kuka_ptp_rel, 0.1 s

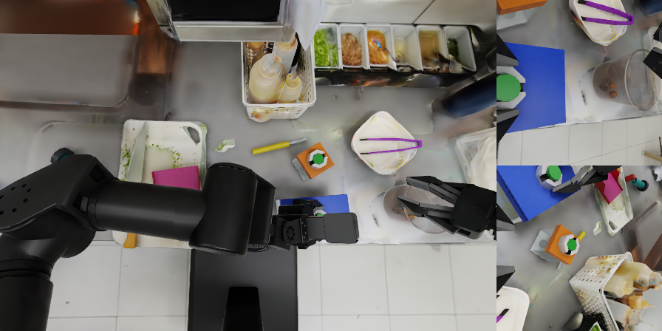R joints -65 -112 94 -125 -55 3 39, 310 -342 211, 38 66 -64, 86 -51 0, 36. L joints -61 17 -83 -118 78 59 21, 249 -172 139, 5 -65 -76, -100 -8 1, 44. Camera 293 -6 707, 14 -1 -99, 0 -100 1

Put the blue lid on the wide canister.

R: GRIP(36.4)
L: GRIP(30.6)
